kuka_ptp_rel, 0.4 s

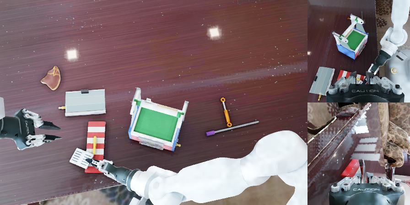R joints 0 74 -90 84 -12 -26 20, 446 201 28, 54 75 -37, 23 30 93, 13. L joints -63 -25 99 -91 -53 14 66, 468 232 301, 3 -57 -82, -100 -7 1, 24. Camera 183 38 1148, 35 -7 -93, -19 -98 0

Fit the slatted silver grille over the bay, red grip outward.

R: PTP_REL {A1 -0.02, A2 0.03, A3 0.06, A4 -0.10, A5 -0.10, A6 0.09, A7 -0.02}
R: GRIP(0.0)
L: GRIP(24.4)
